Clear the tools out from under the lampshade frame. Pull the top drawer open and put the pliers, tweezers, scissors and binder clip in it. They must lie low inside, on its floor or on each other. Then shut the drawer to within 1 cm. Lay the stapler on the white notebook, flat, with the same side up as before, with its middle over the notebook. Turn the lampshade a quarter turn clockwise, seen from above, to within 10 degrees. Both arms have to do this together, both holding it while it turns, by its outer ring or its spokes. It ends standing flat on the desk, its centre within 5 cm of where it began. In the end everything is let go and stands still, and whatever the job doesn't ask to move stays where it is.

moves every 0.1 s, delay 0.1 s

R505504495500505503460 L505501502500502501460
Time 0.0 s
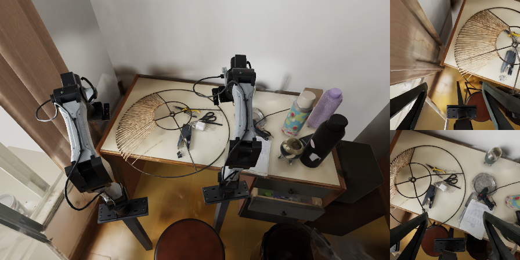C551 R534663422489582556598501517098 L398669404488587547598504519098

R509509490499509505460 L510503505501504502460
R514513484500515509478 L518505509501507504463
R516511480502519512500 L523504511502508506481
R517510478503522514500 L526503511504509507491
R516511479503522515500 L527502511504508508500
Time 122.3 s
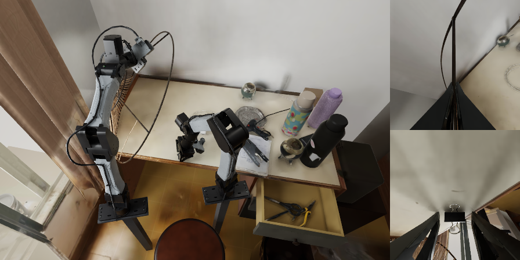C551 R482736402472596494527502404057 L450631465543522588563563454006

R505509497498500496500
R505509497498500496500
R505510497498500496500
R505509497498500496500
R505509497498500496500
R505507497498500496494
R505505497498500496494
R505505497499500496488
R505505499499500496488
R505505499499500496488
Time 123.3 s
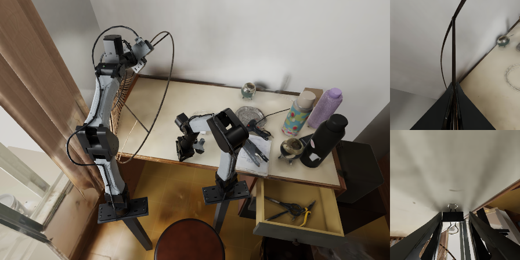C551 R482736401471596493527501404045 L450631465543522588563563454006

R505505500500500496488
R505505501500500496488
R505505500500500496488
R505505501500501496488
R506505501500501496494
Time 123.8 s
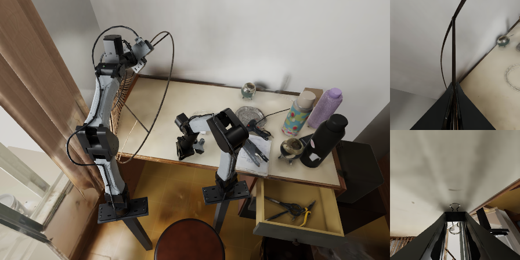C551 R481736401471596493528501404031 L450631465543522588563563454006

R506505500500501496494
R505505500500500496494
R506505500500500496504
R505505501500501496500
R505505501500501496500
R506505500500500496500
R505505500500500496500
R506505500500500496500
R506505501500501496500
R505505500500501496500
R506505500500501496500
R506505501500500496500
R507493500500500496500
R507480500500500496500
R519466503501502496500
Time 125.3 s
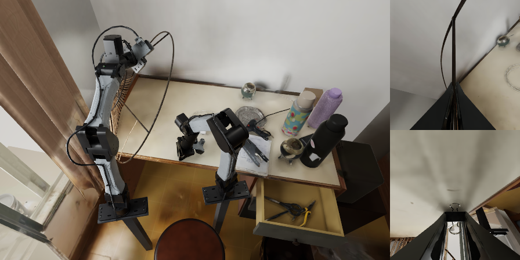C551 R482736399473596490528498404031 L450631465543522588563563454006

R526453511506503498500
R533456516509504499500
R537466517510504499500
R540475514508503497500
R531482511507501497500
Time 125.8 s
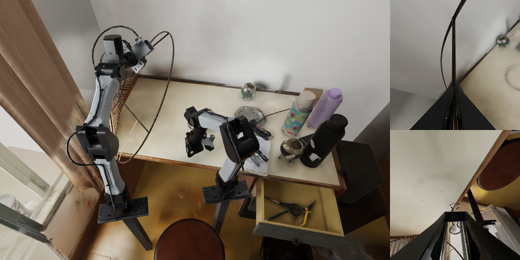C551 R495724398477597490520495402031 L450631465543522588563563454006

R533484510507500496500
R538485509507501496500
R545484509507502495500
R536487508507500495500
R537489505506500495500
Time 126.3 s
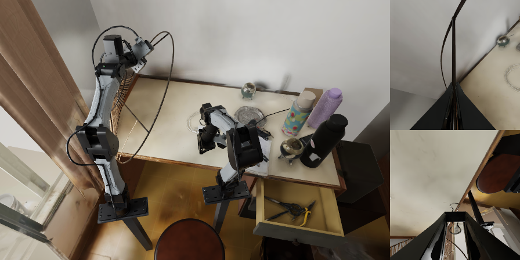C551 R509719399480598494514497401031 L450631465543522588563563454006

R541489503505501495500
R547488501506502494500
R537490501506499494500
R537491498505499494500
R541491494504500494500
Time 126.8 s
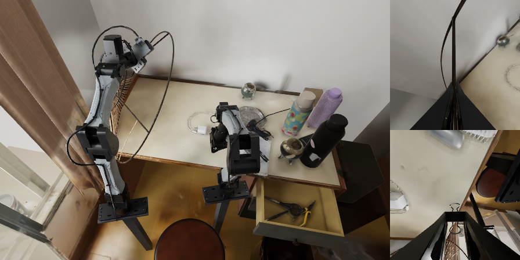C551 R523716399483599499507500400031 L450631465543522588563563454006

R547490492504502493500
R537492494504499494500
R536492490503499493500
R539492485503500494500
R544491482503502493500
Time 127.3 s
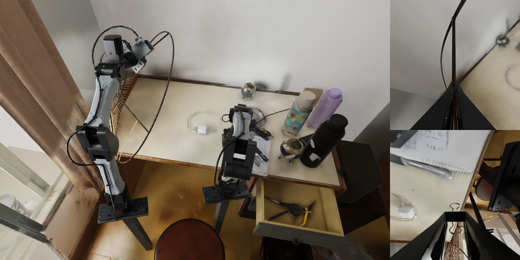C551 R537714395486599502499501400031 L450631465543522588563563454006

R535492485503499493500
R532494481502498494500
R534493476502499494500
R537494471501501494500
R528495476501498494500
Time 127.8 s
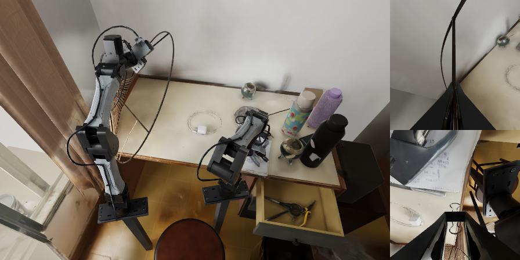C551 R550712387490599506489505401031 L450631465543522588563563454006

R527498474500497495500
R529500470500498497500
R532502465499499497500
R523502472498496498500
R521507473498495500500
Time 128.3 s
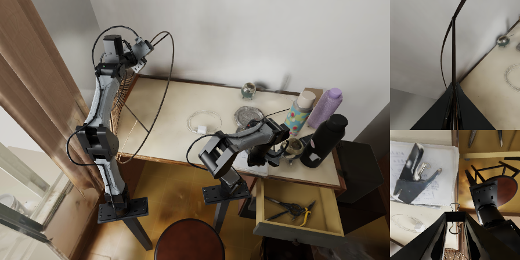C551 R562713377494599509481508402031 L450631465543522588563563454006

R524511471498496501500
R528515467498497503500
R522512474498495502500
R520515475499494503500
R522518475499494503500
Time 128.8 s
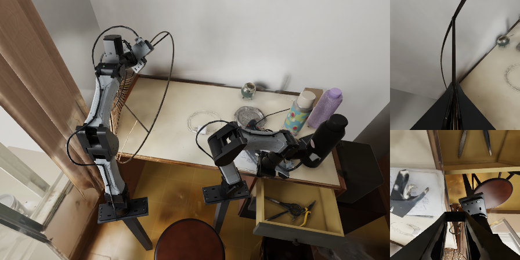C551 R571718367490599509478506403031 L450631465543522588563563454006

R525523472499496505500
R519517477498495504500
R519519478498495503500
R522522478498495503500
R525528476498496505500
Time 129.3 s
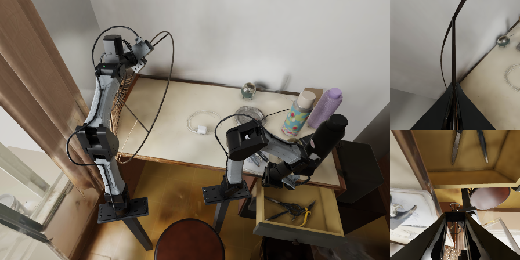C551 R578728360481598509478505402031 L450631465543522588563563454006

R520521480498496503500
R519522481499496502500
R519526482499496502500
R520534480498497503500
R514526483498497503500
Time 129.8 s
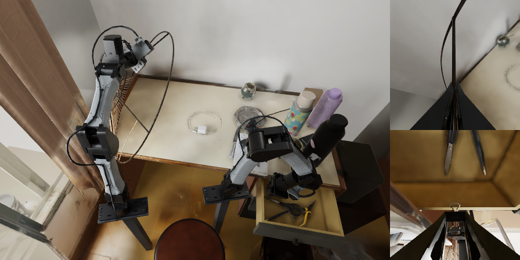C551 R585741354474596509480504402031 L450631465543522588563563454006

R512526485498497502500
R514531486498497500500
R513537486498498501500
R509529487499498502500
R508524488
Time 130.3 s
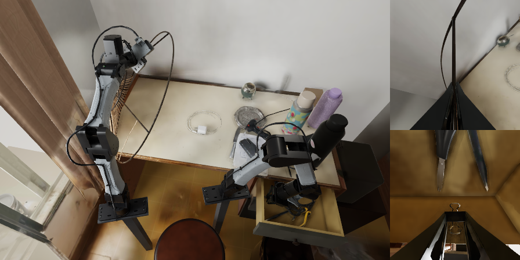C551 R588755351471595509481503402031 L450631465543522588563563454006

R509521490
R507521491
R505518491
R504515491
R504512491
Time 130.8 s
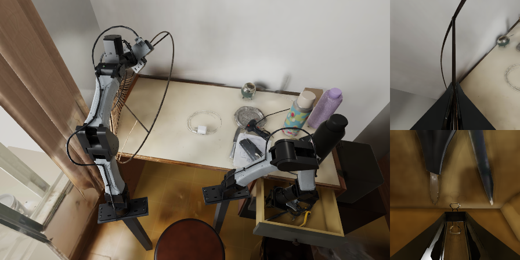C551 R589764351470595509481503402031 L450631465543522588563563454006

R504511492
R504510492
R505510492
R505510492
R505508492498499501500
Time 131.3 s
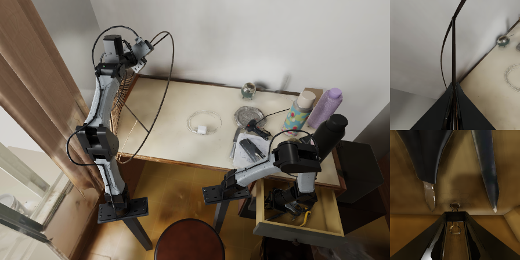C551 R589768350470595509481503402031 L450631465543522588563563454006

R505505492
R507503491
R506502492
R506502492
R505502492
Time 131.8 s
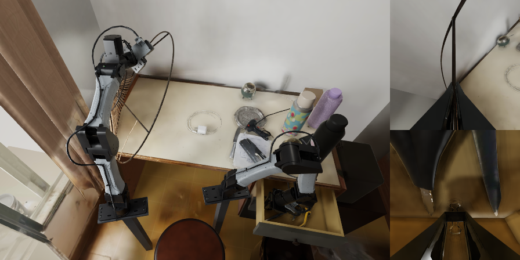C551 R589769350470595509481503402031 L450631465543522588563563454006

R505502492
R505502492
R505502492
R505502492
R504502494
R502501496
R501501498
hold
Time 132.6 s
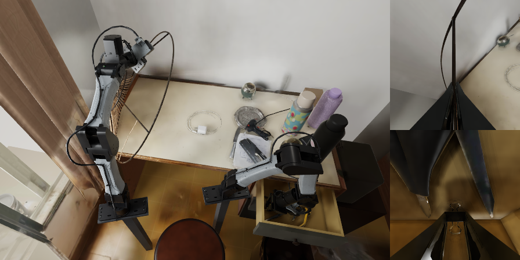C551 R591769349470595507482502402031 L450631465543522588563563454006

hold
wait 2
R501500499500500499518
R501500499500500499518
R500500500500500500511
hold
